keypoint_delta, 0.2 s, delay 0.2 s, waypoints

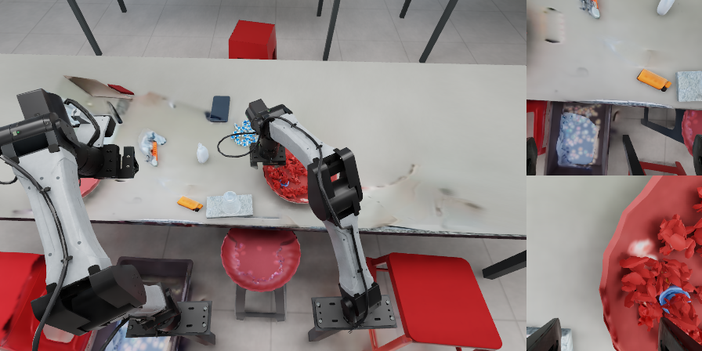R 11 753 543, -7 99 14, 100 6 8, 60. L -339 531 375, -1 89 45, 100 -1 4, 98. Camera 844, 0 83 56, 100 0 0

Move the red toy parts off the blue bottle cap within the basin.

R545507494532506513510498468 L500500500500500501500500501
